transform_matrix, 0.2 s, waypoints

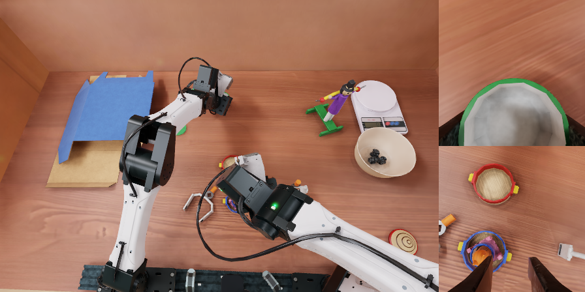R 235 -46 137, 51 5 -86, 22 -97 8, 30. L 592 46 26, 54 -31 -78, -49 -87 0, 57. Camera 49 6 752, 44 5 -90, 3 -100 -4
right matrix: 0.832 0.225 0.508 0.235 0.233 -0.971 0.048 -0.046 0.504 0.078 -0.860 0.137; gripper: 0.030
left matrix: 0.681 -0.490 0.545 0.592 -0.380 -0.872 -0.309 0.046 0.626 0.003 -0.780 0.026; gripper: 0.057

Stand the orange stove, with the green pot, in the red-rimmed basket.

right matrix: 0.866 0.227 0.446 0.256 0.213 -0.974 0.080 -0.107 0.453 0.026 -0.891 0.167; gripper: 0.029
left matrix: 0.663 -0.490 0.567 0.598 -0.374 -0.872 -0.317 0.044 0.649 -0.002 -0.761 0.050; gripper: 0.049
